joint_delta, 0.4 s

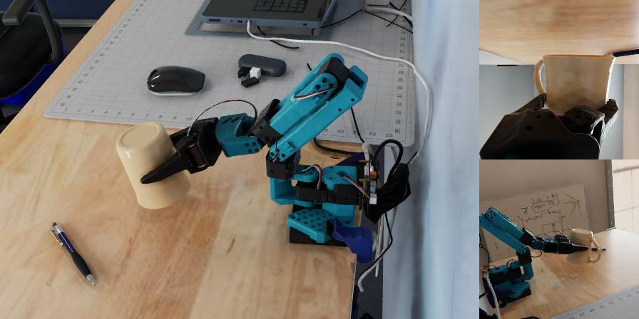R joints 10 -42 93 -32 93, 209 -28 81, 93 -16 -32, 16 99 -1, 73. Camera -39 597 596, 16 -76 -63, -99 -15 -7

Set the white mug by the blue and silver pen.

R491703496322500459
